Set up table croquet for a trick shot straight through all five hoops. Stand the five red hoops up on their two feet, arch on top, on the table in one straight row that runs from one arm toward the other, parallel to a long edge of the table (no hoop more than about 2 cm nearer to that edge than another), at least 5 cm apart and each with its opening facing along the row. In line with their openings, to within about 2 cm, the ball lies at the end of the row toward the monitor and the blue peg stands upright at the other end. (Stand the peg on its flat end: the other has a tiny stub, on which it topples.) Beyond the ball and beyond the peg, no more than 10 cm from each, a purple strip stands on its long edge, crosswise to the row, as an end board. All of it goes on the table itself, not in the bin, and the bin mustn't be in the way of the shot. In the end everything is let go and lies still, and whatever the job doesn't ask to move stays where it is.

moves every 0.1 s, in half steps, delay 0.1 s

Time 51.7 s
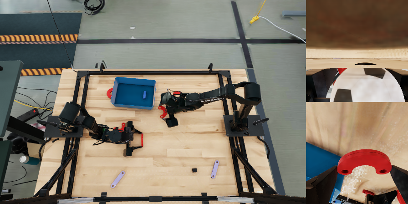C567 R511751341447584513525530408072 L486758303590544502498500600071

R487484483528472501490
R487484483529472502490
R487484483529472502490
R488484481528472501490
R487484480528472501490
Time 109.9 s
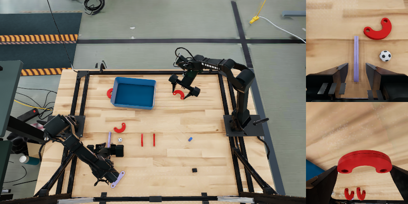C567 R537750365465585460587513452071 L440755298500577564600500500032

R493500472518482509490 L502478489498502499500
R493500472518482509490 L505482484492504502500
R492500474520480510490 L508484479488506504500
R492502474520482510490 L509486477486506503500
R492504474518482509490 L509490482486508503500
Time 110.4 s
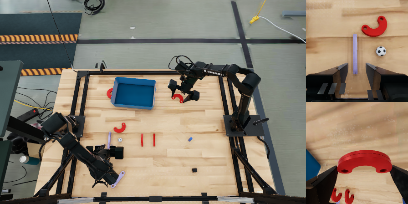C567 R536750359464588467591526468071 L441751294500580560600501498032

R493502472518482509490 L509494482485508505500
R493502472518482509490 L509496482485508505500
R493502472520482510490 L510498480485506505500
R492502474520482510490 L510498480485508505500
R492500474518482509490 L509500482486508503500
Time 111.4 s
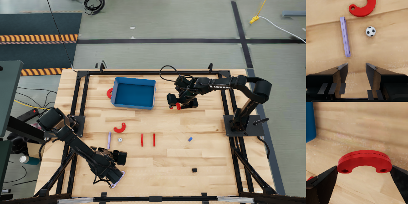C567 R532751346458589484589544510071 L445750286499592539598508484032

R493502472518482509490 L509500482486506503500
R493502472518482509490 L509500482486508503505
R493500472520482510490 L509500482485508505505
R492500474520482510490 L510498483485508505500
R492500474518482509490 L510498483485508505500
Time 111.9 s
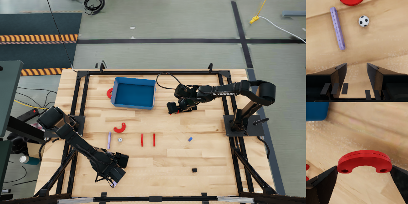C567 R530751339452587491582548531071 L447751282497596527597509477036

R493502472518482509490 L510498480483508504500
R495502471518482509490 L510500480485506502500
R492500474520482510490 L509498482486506503500
R493500472520482510490 L509498482485508505500
R495502474518482509490 L509500482485508505500
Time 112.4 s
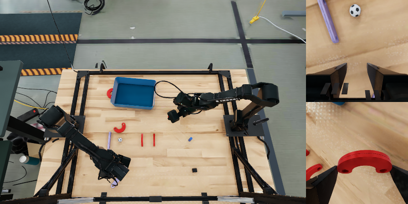C567 R528751332445584497570547554071 L449750277494599514595510470036

R493500472518484509490 L509500485485508505505
R493500472518482509490 L510500483486508503505
R492500474519482512490 L509500482486508503500
R492502474520482510490 L507500481485508505500
R493500472520482510490 L509498482485508505500
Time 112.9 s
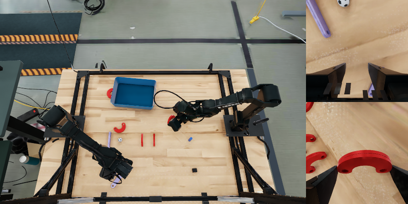C567 R526751326438579501556543571071 L451750273490600502592510462041

R493500472518484509490 L509498482485506505500
R493502472518484509490 L508500484485506505500
R493502472518482509490 L509500482485508505500
R495502474518482509490 L509500482486508503500
R492502474520482510490 L509498482486508503500
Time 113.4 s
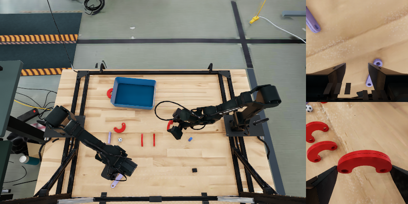C567 R524751319432573503540534585071 L453750269486599490589508456041

R493502472520482510490 L509498485485506505500
R493500472518482509490 L509500485485506505500
R495500474518482509490 L508500484485508505500
R493502472520482510490 L509498482485508505500
R495502474520484510490 L508498484486508503500
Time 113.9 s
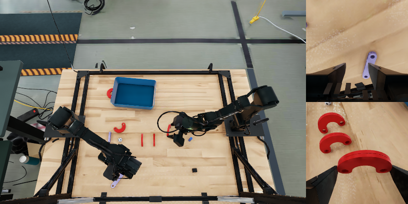C567 R522751312425567502523522595071 L455750265481596478586506449041

R495504474518484509490 L508500484486508503500
R496506476517484506490 L508500484488506504500
R495506478517486506490 L507500485488506504500
R496504483513488506490 L506500490491504504500
R497504486510490506490 L505500491492504502500
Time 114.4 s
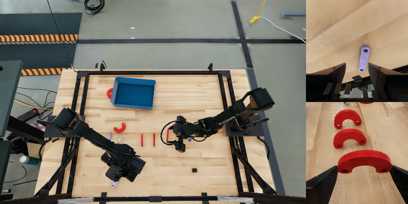C567 R520752306421561502509509599071 L457750261476592469583503444041

R498508487509490505490 L506500490492504502500
R498510485510492504490 L505502489492506502500
R497508486510492504490 L504502490493504503500
R498508487507492504490 L504502493493504503500
R499506490507494504490 L504500493494504501500
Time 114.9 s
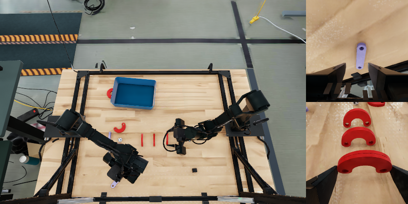C567 R519753303418558500501502600071 L458751259473590465581501442041

R500506493504496500490 L502500497
R499508497 L502500497497500501500
R500508500 L503502495496502502500
R502510501 L503504495
R501510498 L503504495496502500500
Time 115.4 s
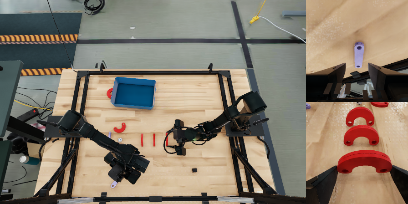C567 R519755302418557500500500600071 L459751258471588463580501440041

R500512500502498501490 L503506495496502500500
R500512500 L500506496494502501500
R501508498 L502504497
R501508498 L501506498
R503510499 L501508498
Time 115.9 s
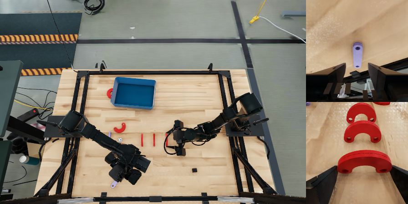C567 R519757302418557499498499600071 L459752257470587460580499440041

R502510501 L501510498
R500508500 L498508499
R502506501 L498504499
R500500500
hold
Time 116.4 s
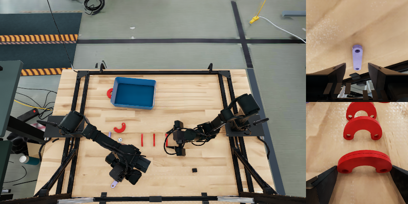C567 R519759302418557499499499600071 L459754257471587460580499440041

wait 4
L502508501
L500516500
L500520500
L500518500
L500516500
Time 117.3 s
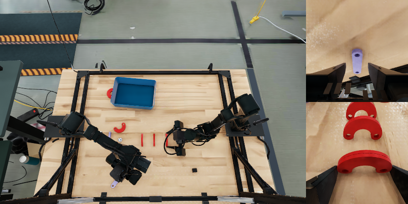C567 R519759302418557499499499600071 L459757257470587460580499440041

L500516500
L500514500
L502510501
L500506500
hold
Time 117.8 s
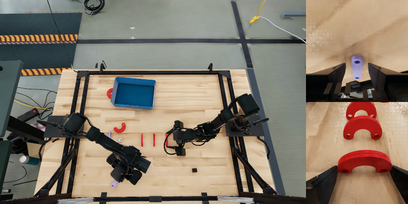C567 R519759302418557499499499600071 L459760257470587460580499440041

L501502498500500500460
L500500500500500500460
L501500498500502500473
L501498498500502500480
L500498500500500500480
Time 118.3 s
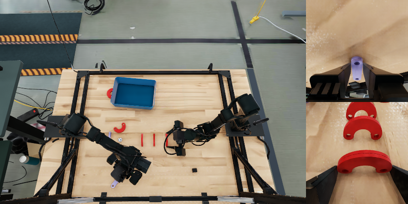C567 R519759302418557499499499600071 L459760257470587460579500439021

L500500500500500500480
L500492500
L500486500
L501480498
L500476500
L500468500
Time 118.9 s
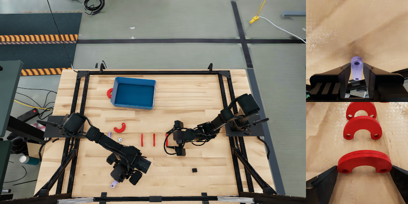C567 R519759302418557499499499600071 L459758257470587460579500439021

L500464500
L500478500
L500494500
hold
hold
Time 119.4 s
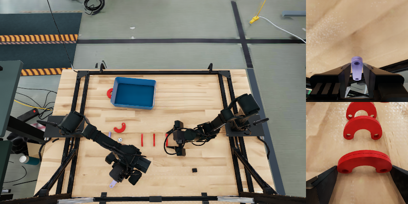C567 R519759302418557499499499600071 L459753257470587461579500439021

hold
R500500500500500500514
R500500500500500500509
R500500500500500500508
hold
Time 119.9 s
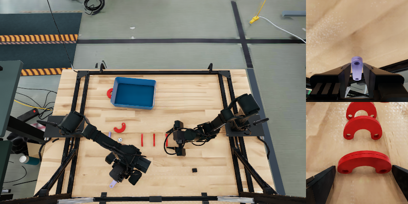C567 R519759302418557499499499600079 L459753257470587461579500439021

hold
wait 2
R504494500
R509488501
R514482499 L502490501498498499490
R517478499 L503480502
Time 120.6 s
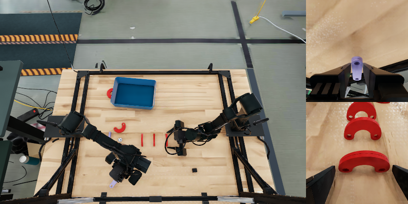C567 R521757302418557499498499600079 L459752257470587460579500439021

R514484499 L503482502
R512482500496504500500 L511488505494490501490
R515480502493510500500 L519490512491482504490
R520478503490512501500 L524490515491478504490
R513484501494506501500 L515492509493484503490
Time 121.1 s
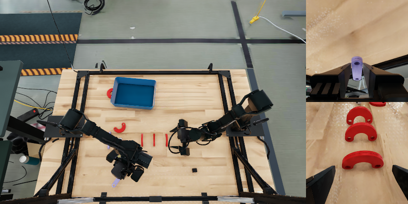C567 R525752302418557501503503600079 L463749259474584453585497448021

R509488501493508500500 L515496509492484502490
R512488500490512501500 L520496513492482502490
R511488502487514502500 L524494517489478503490
R508492502490510501500 L517494510492484502490
R508494502490510501500 L517496510492484502490
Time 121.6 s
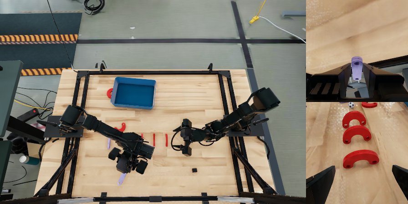C567 R527749303418556504511510599079 L467748262480581445592496461021

R511492502490514501500 L521496511492482502490
R509490501487516502500 L526496516491478504490
R506494501490510501500 L519496512492484502490
R506492501490510501500 L517498510492484502490
R506492501490512501500 L520496513491480504490
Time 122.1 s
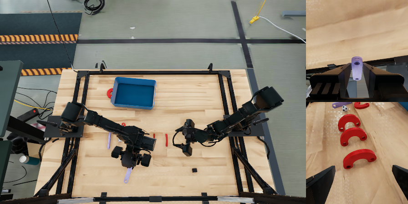C567 R529747303418556507521519596079 L472747265488576437597495475021

R508492502487514502500 L526494516489478503490
R505494503490510501500 L519496512492484502490
R506494501490512501493 L519496512492484502490
R506492501490514501493 L520496513491480504490
R509490501487514502495 L524496517489478503490
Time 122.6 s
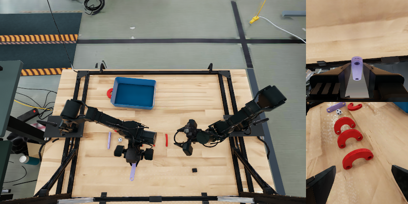C567 R531746304418556511531527591075 L477746268497571430599495491021

R504492500490510501500 L518496513492484502490
R506494501490510501493 L517496510492484502490
R508494502490512501493 L520496513492482502490
R508492502487516502500 L526496516491478504490
R504492500492512502500 L519496512493484503490
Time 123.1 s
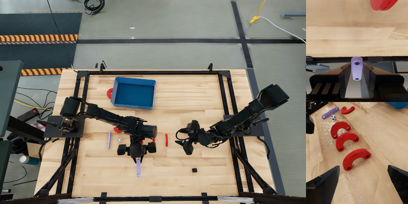C567 R533744304419557516542536583066 L484746272510565425599497510021

R506492501492510502493 L519498512492484502490
R508492502490512501493 L519498514489482503490
R508492502487514502500 L524496517489478503490
R504494500490510501500 L518496513493484503490
R504492500490510501493 L518496509492484502490
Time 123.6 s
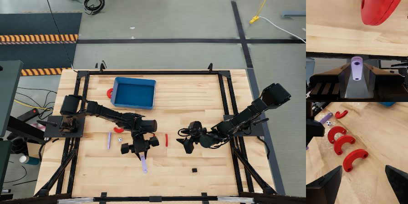C567 R534742305420557519549544575059 L489745275521560423596500527021

R506492501490514501493 L520496513489480503490
R508492502487516502495 L524496517488476504490
R506492501490510501500 L516498512493484503490
R506494501490510501493 L517498510493486503490
R506492501490512501493 L522496514492482502490
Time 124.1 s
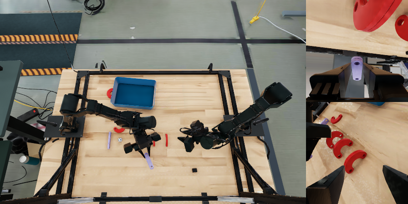C567 R536741305422558522556549567051 L493744278531555423592503539021

R508490502487514502500 L526496516489478503490
R506492501492510502500 L518498513492484502490
R506494501490510501493 L516498512492484502490
R506492501490514501493 L521498515491480504490
R506492501487516502500 L526496519488478504490
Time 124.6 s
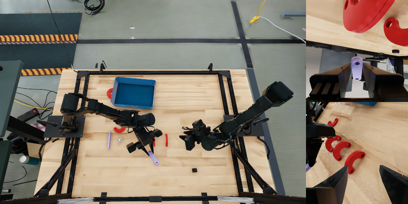C567 R538739306424560525562555556041 L499743281543549425584507553021

R504492500490510501500 L518498513492484502490
R506494501490510501493 L518500513492484502490
R506492501490512501493 L520498513491482504490
R509492501487516502500 L526496516488478504490
R507492500492510502500 L518498513492484502490
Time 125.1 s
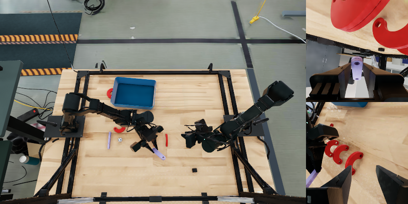C567 R540738306427562528567561542032 L505742285556544429573515567021

R506492501492510502500 L516500512492484502490
R506492501490512501500 L521498515492480502490
R508492502488514500500 L526496519489476503490
R506494501490510501500 L519496512492484502490
R506494501490510501500 L517498510491484504490
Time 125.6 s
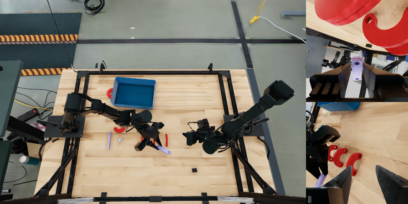C567 R542736307429564531571564530032 L510741289566539436561521576021

R506492501489514503500 L521498515491482504490
R508492502487516502500 L526496519489478503490
R506494501490510501500 L518498513492484502490
R506492501492510502500 L519498512492484502490
R507492500490512501500 L522498514491480504490
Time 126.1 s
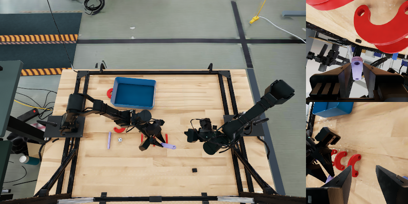C567 R543734307432566532572567518032 L515741292574536444550527583021

R507490500487514502500 L524496517489478503490
R504492500490510501500 L518496513492484502490
R506494501490510501500 L518498513492484502490
R508492502490512501500 L523496516489480503490
R508492502487516502500 L526496519486478503490
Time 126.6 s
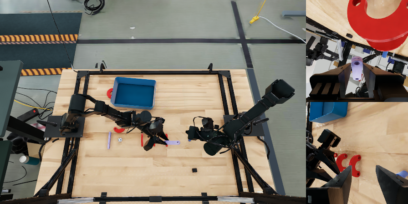C567 R545733308435568534573568503032 L520740296582534455534535587021

R504494500490510501500 L518498513492484502490
R506494501490510501500 L519496512492484502490
R506492501490512501500 L522496514492480502490
R509492501488514500500 L526496519489478503490
R506492499490510501500 L518500513492484502490
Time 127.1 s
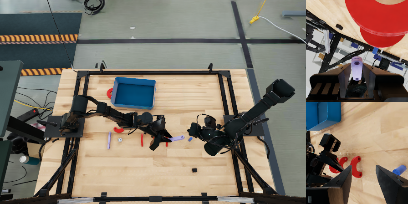C567 R547731308438570535572569489032 L526739300589532467518542589021

R504494500492510502500 L516498512492486502490
R506494501492512502500 L518498513492484502490
R506494501490512501500 L519496514492482502490
R504494500490510501500 L518498513492484502490
R502494501493506500500 L513500510493488503490
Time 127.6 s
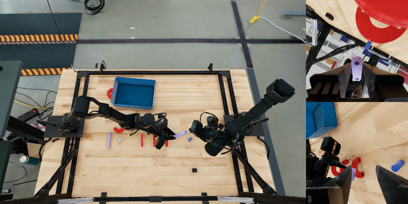C567 R548730308440572535570568478032 L530738303592532476507547588021

R502496501494506501500 L514500508494490501490
R502498501494508501500 L514500508494490501490
R502498501494506501500 L512500507494490501490
R502498501494506501500 L512498507494490501490
R502500501496506500500 L510500506494492501490
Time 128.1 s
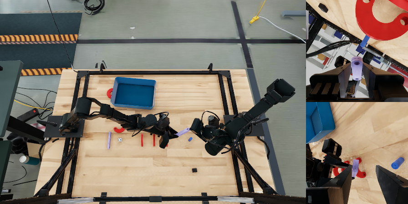C567 R549729309442574535568567471032 L533738305593531483498551586021

R501498503496506500500 L509500505496494502490
R500498500494504501500 L509498505497494501490
R500498500494504501500 L509500505497492501490
L507500504496494500490
R499500502 L508500502496496500490
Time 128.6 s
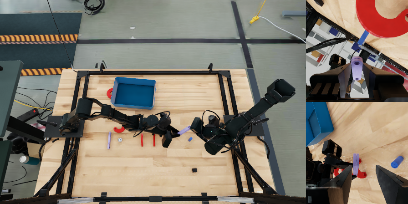C567 R549729309443575534566566465032 L535738307594532488493554584021

R496502502 L510502504
R496506502 L511502502499496502490
R495506504 L511500502
R496506502 L509502501497496501490
R496504502 L509504501
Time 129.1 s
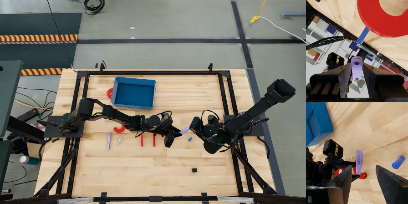C567 R548730309443575534566566465032 L537738307594532490490555583021

R498504503 L506502501
hold
hold
hold
hold
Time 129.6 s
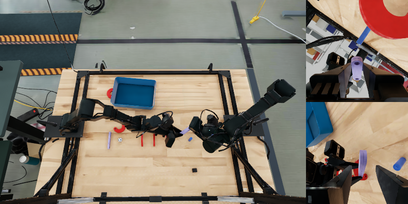C567 R548731310443575534566566465032 L538738307594532490490556582021

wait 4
R497504501500502500500
R493506500
R491508504
R494506501
R496504502
R496506502500502500500
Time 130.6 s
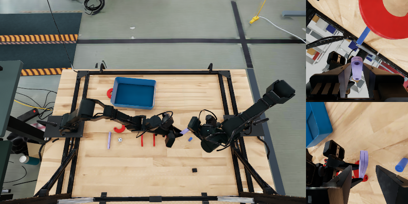C567 R547732310443575535566566464032 L538739307594532490490556582021

R493508503
R493508503
R495504504
R496504502
R496506502
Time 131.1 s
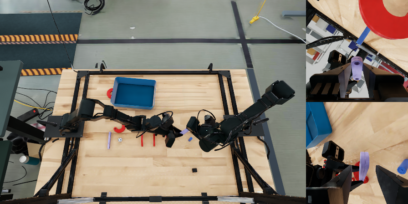C567 R546733311444575535566566464032 L538739307594532490490556582021

R493508503
R495504504
R496504502
R496506502
R496504502
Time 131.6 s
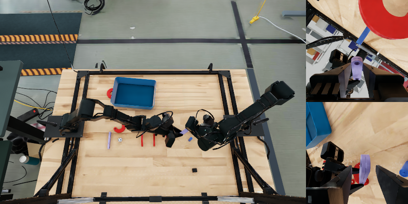C567 R545735312444575535566566464032 L538739307594532490490556582021

R499504502
R499502502503500499468
R497500501502500501468
R498500499500500500481
R500500500498500499492
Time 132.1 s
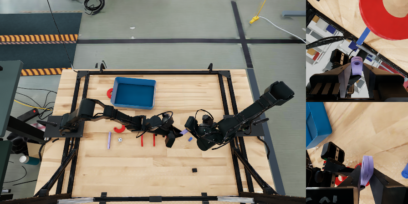C567 R544735312443574536565567464009 L538739307594532490490556582021

R500500500500500500492
R502500501500500500492
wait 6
L500502500500498500515
L500502500500498500515
L500500500500500500513
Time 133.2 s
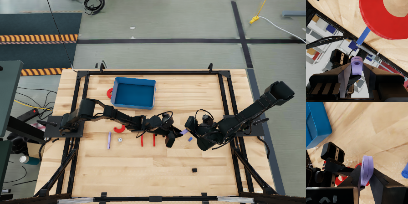C567 R544735312444575536566566464009 L538739307594532491489555583033

hold
hold
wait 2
R504500498495496497492 L490496501
R509502496488490493492 L477496502
R511502497486488492492 L472494504
